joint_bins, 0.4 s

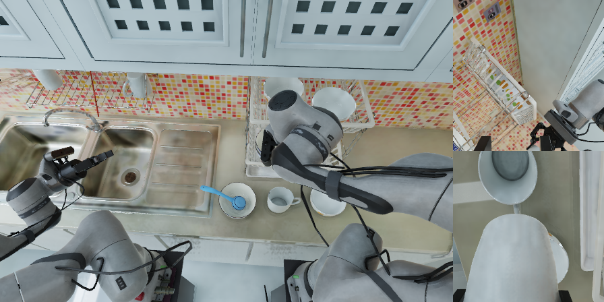R joints 58 -39 -26 -149 -31 97 -37, 309 -224 315, 0 -33 -94, 99 -11 4, 64. L joints -49 -62 114 -134 -30 91 77, 333 452 306, 34 -88 32, -68 0 73, 37. Camera -114 -17 1105, 52 5 -85, 7 -100 -2

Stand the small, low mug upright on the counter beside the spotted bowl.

113 124 120 109 101 136 119 68 133 139 123 132 118 137 108 105
